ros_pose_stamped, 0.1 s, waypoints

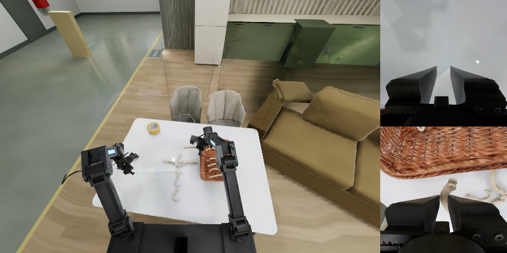R 541 -87 102, 28 44 -85, -94 31 -15, 12. L 335 374 119, -2 0 -100, 62 78 -1, 21. Camera -90 -53 1052, 66 2 -75, 1 -100 -1
right_pose: {position: {x: 0.5415, y: -0.0868, z: 0.1016}, orientation: {x: -0.579, y: 0.769, z: 0.094, w: 0.253}}
right_gripper: {position: 0.0115}
left_pose: {position: {x: 0.3347, y: 0.3744, z: 0.1187}, orientation: {x: -0.329, y: -0.944, z: 0.001, w: 0.008}}
left_gripper: {position: 0.0208}

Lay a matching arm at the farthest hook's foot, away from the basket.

right_pose: {position: {x: 0.5462, y: -0.0514, z: 0.1068}, orientation: {x: -0.588, y: 0.760, z: 0.097, w: 0.260}}
right_gripper: {position: 0.0000}
left_pose: {position: {x: 0.3347, y: 0.3741, z: 0.1188}, orientation: {x: -0.326, y: -0.945, z: -0.003, w: 0.011}}
left_gripper: {position: 0.0216}
